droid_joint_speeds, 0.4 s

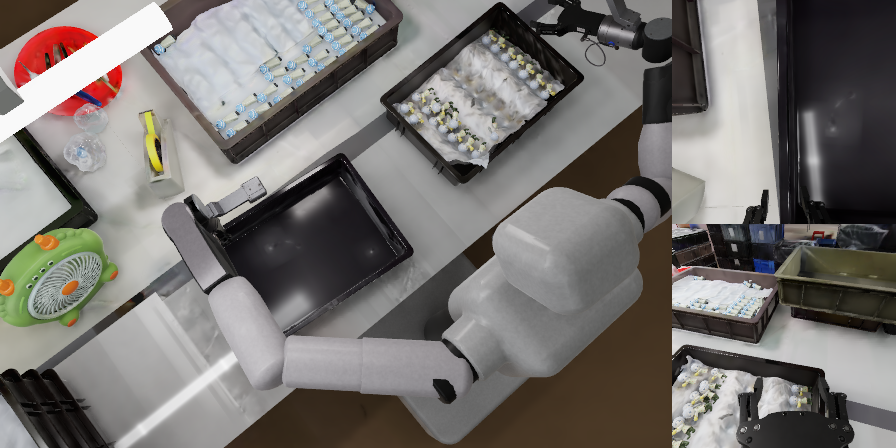R joints -13 44 49 -97 20 41 57, 439 -520 267, 88 22 -42, 24 -97 1, 70. L joints -88 48 107 -54 -18 -4 -68, 543 370 99, 11 -15 -98, -99 9 -13, 41. Camera 105 368 1387, 21 -16 -96, -62 -78 0

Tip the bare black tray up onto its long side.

[0.00, 0.00, 0.00, 0.00, 0.00, 0.00, 0.00, 0.00, 0.02, -0.06, 0.11, 0.07, -0.08, -0.04, 0.09, 0.40]
